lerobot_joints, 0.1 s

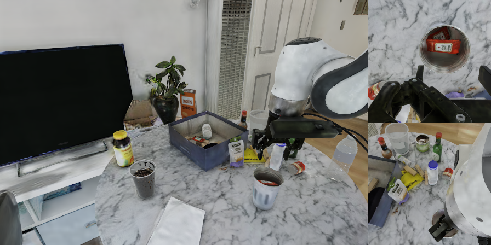R joints -4 -2 12 -149 -10 152 64, 446 59 201, 5 -7 -100, 74 67 0, 75. Camera 268 608 587, 65 -62 -45, -70 -71 -2
{"j1.pos": -3.8, "j2.pos": -1.6, "j3.pos": 12.2, "j4.pos": -149.3, "j5.pos": -9.7, "j6.pos": 151.6, "j7.pos": 64.4, "grip.pos": 85}

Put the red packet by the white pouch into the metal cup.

{"j1.pos": -3.8, "j2.pos": -1.5, "j3.pos": 12.1, "j4.pos": -149.4, "j5.pos": -8.1, "j6.pos": 151.8, "j7.pos": 62.0, "grip.pos": 85}
